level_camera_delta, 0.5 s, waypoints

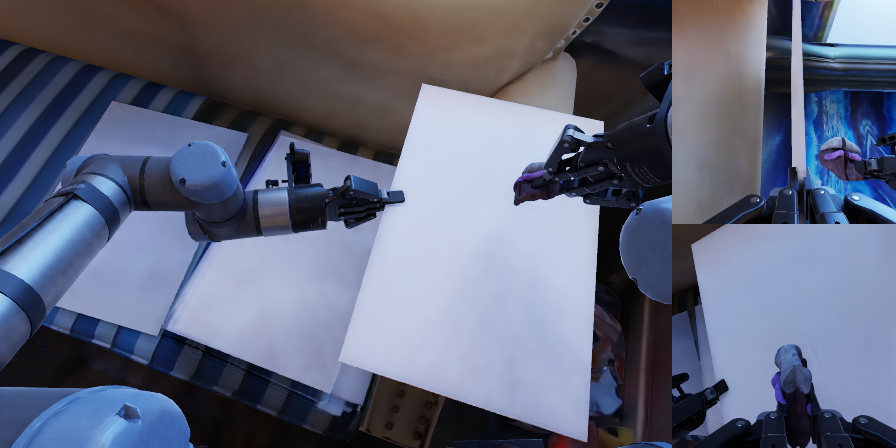R 285 489 282, -37 91 20, 80 42 -43, 19. L 102 601 320, 99 0 12, -1 -100 4, 7. Camera 875, 1 91 42, 100 -1 0

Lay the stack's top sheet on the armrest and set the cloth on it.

R500500500500501499481 L561499447500500499494
